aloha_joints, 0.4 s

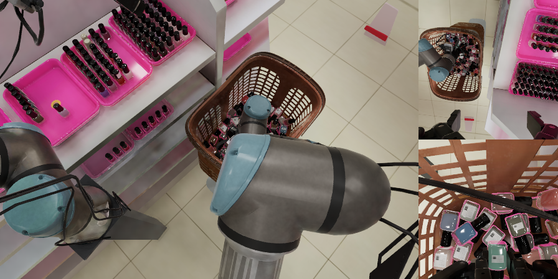R joints 117 -31 94 -149 -87 36, 489 104 -235, -9 1 -100, 16 99 0, 25. L joints 74 -126 114 -106 -86 -14, 376 352 400, 46 -6 -89, 4 100 -5, 87. Camera 154 -4 750, 28 22 -94, 60 -80 -1
[1.283, -2.192, 1.989, -1.846, -1.504, -0.241, 0.99, 2.037, -0.542, 1.647, -2.599, -1.523, 0.621, 0.29]

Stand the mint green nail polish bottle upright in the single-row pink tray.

[1.470, -1.947, 2.116, -2.053, -1.940, -0.140, 0.54, 2.024, -0.852, 1.683, -2.338, -1.512, 0.332, 0.00]
